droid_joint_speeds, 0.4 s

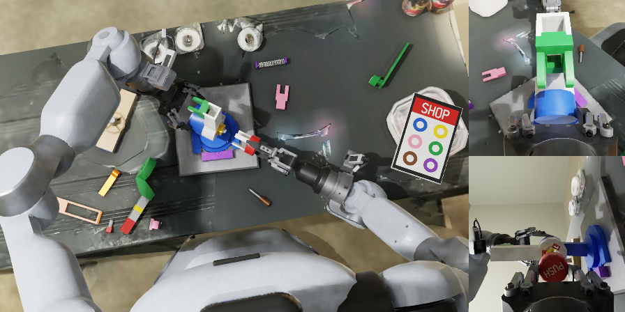R joints -61 59 -19 54 100 -18 -62, 357 -82 123, 61 80 -3, -3 -1 -100, 44. L joints 8 -71 51 -45 -5 -21 69, 442 25 122, -35 -45 -82, -80 61 0, 64. Camera 118 1 1500, 16 -3 -99, -18 -98 0

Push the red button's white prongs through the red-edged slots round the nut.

[0.05, 0.07, -0.01, -0.04, 0.00, -0.01, 0.03, 1.00, 0.00, 0.00, 0.00, 0.00, 0.00, 0.00, 0.00, 0.75]
